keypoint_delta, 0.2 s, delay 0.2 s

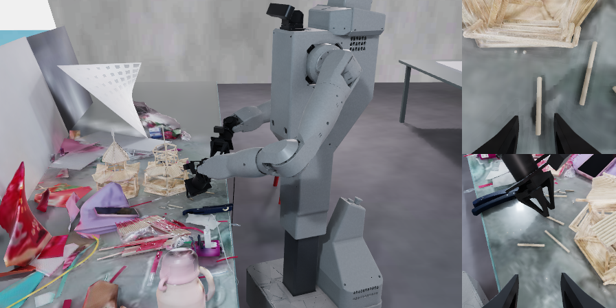R -69 754 2028, -33 47 -82, -93 -1 37, 39. L -168 854 1843, -38 77 51, 80 0 60, 31. Camera 881, 0 34 94, 100 0 0

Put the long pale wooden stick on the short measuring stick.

R498500501505500499496500503 L498513507502498506495498502
